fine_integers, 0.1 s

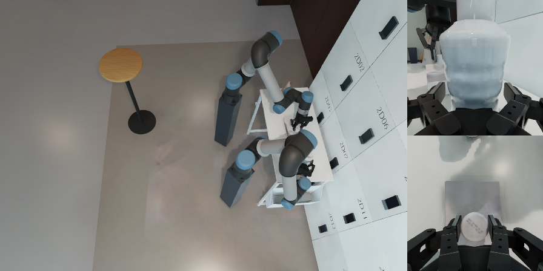R -432 54 94, 1 34 -94, 100 0 0, 38. L -445 270 71, -42 -91 0, -91 42 0, 85. Camera 336 950 1824, -4 -45 -89, -100 7 2
-43203,5425,9376,-20398,-20313,-3618,3778,-44452,26983,7121,8823,-13846,8824,8467

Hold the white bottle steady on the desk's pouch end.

-43327,4722,5985,-20355,-20353,-3614,648,-44452,26982,7122,8827,-13851,8808,8481
